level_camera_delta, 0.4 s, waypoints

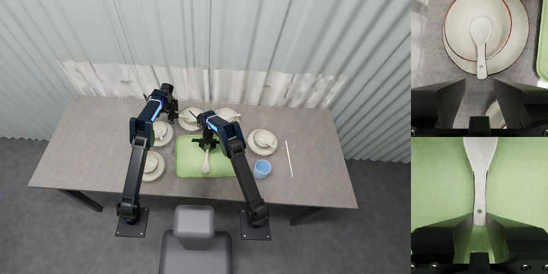R 18 1097 576, -2 97 -25, -100 0 10, 16. L -156 1023 782, 25 93 28, 8 27 -96, 36. Camera 1143, 1 85 52, 100 -1 0

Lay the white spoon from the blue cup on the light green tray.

R496509494497500499484 L499506497498500501499
